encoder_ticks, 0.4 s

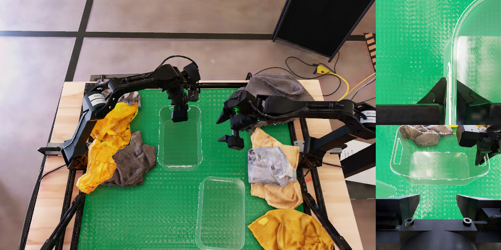R joints -17 81 56 -29 -10 166, 77 -97 146, 0 60 -80, 100 1 1, 66. L joints 30 129 107 -60 11 28, 201 35 70, -10 -23 -97, -99 -1 11, 2. Camera -303 23 1024, 42 0 -91, -1 -100 0
1854,2968,2683,1717,1930,3931,66,2387,3516,3270,1360,2179,2364,2

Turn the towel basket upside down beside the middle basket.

1849,2972,2687,1716,1925,3940,67,2387,3520,3267,1363,2180,2370,24
